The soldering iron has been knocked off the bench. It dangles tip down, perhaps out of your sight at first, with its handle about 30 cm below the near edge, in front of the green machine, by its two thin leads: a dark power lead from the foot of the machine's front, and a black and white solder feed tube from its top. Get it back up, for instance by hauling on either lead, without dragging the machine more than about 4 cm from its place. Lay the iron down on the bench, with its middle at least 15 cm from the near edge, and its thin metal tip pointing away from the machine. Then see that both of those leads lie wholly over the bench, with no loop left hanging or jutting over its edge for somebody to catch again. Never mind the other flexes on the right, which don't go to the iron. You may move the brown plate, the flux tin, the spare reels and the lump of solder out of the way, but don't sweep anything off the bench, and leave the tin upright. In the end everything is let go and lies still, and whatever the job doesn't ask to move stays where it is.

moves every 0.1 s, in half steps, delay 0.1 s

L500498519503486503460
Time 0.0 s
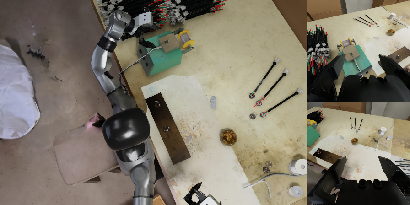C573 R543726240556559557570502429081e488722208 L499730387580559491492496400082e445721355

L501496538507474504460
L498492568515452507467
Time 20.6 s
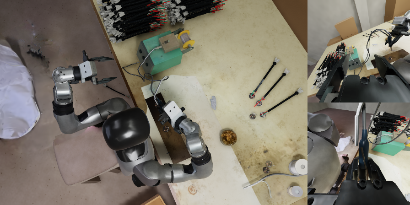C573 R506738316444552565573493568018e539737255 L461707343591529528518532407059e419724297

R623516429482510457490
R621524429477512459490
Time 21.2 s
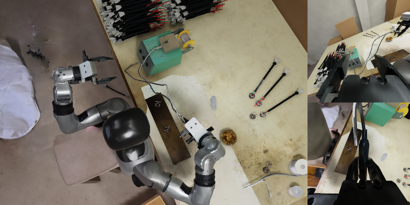C573 R532746298471579554575484564018e535728236 L461707343591529528519532407059e419724297

R596546433462528467490e482470478
R595546431462530467490e483472482
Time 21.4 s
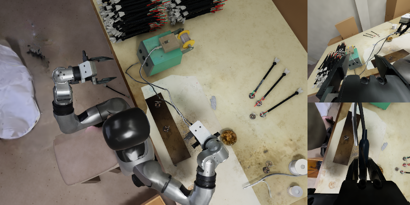C573 R542751292485589543578483561018e533726233 L461707343591529528519532407059e419724298

R595550429459530469490
R595554431459528470490
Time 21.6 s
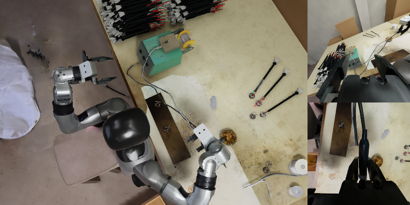C573 R549756286496594533581483557018e532724232 L461707343591529528518532407059e419725298

R594564435461528469490
R590574440463528470490
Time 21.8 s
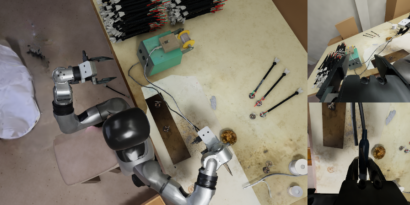C573 R554760282503597524582484554018e532725233 L461707343591529528518532407059e419725298

R564588468475520478490
R541594488486516485490
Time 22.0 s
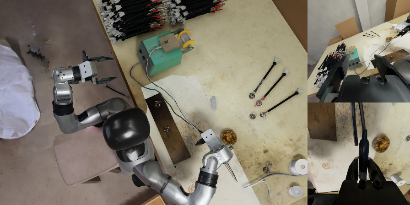C573 R561769278512599512584483551018e533727234 L461707343591529528518532407059e419725298

R524584503497510491490e511530512
R519570508500508492490
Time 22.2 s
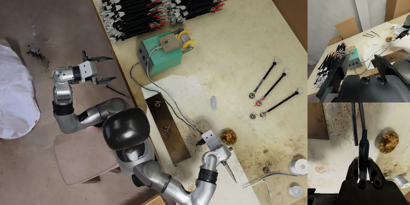C573 R562776278513599510585484550018e534730235 L461707343591529528518532407059e419725298

R515550505502506494490
R512540502501506496490
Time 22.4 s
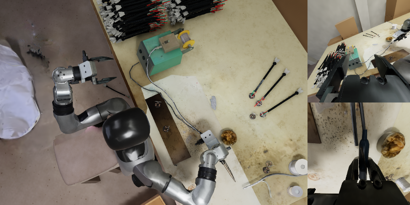C573 R562783280514598510585482550018e535732236 L461707343591529528518532407059e419725298

R517522499500506494490
R515516498500506494490
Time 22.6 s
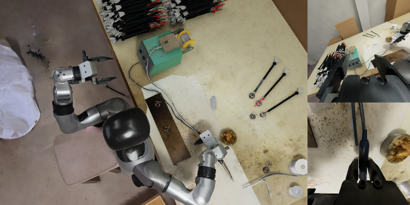C573 R562787280514598511585483550018e535734237 L461707343591529528518532407059e419725298

R518506495500506494490
R517502493500506494490
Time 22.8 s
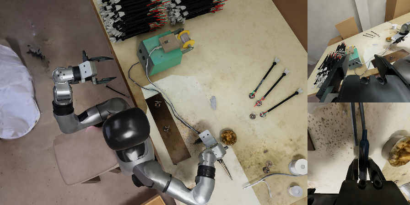C573 R561789281514598510585483550018e536735237 L461707343591529528518532407059e419725298

R518498495500506494490
R516496495500506494490
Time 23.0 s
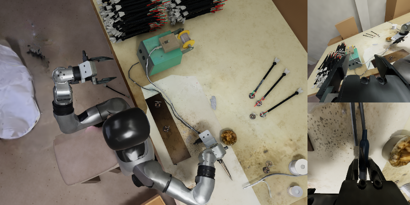C573 R562789281514598510585482550018e536735237 L461707343591529528518532407059e419725298

R514498494499506496490
R515498492499504496490
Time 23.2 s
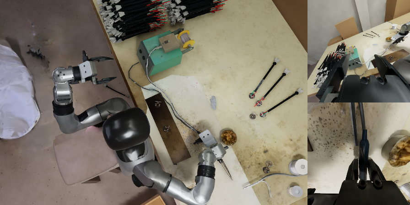C573 R562789281515598511585482550018e536736238 L461707343591529528518532407059e419725298

R515498492499504496490
R513498493
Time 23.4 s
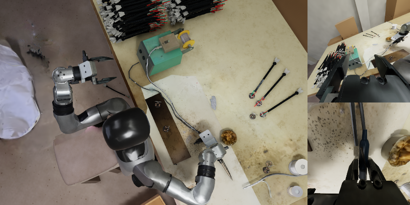C573 R563789281516598510585481549018e536736238 L461707343591529528518532407059e419725298

R508498494
R504498495
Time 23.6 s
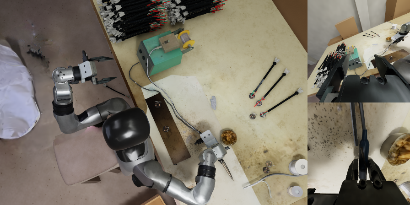C573 R563789281516598510585481549018e536736238 L461707343591529528518532407059e419725298

R503498497
hold
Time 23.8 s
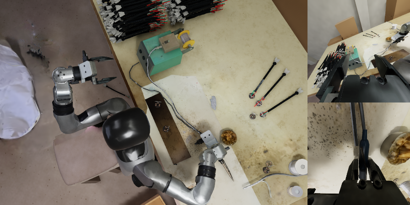C573 R563789280516598510585481548018e536736238 L461707343591529528518532407059e419725298

hold
hold
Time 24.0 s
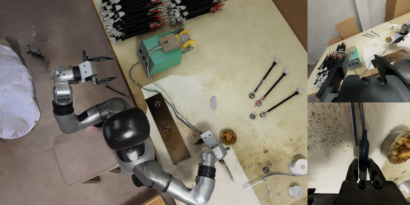C573 R564789280517598510586481548018e536735237 L461707343591529528518532407059e419725298

hold
hold
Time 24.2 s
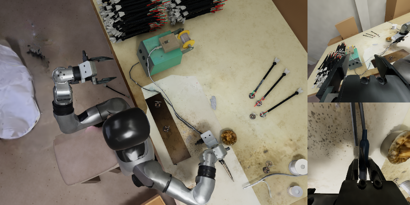C573 R564789280517598510586481548018e536735237 L461707343591529528518532407059e419725298

hold
hold
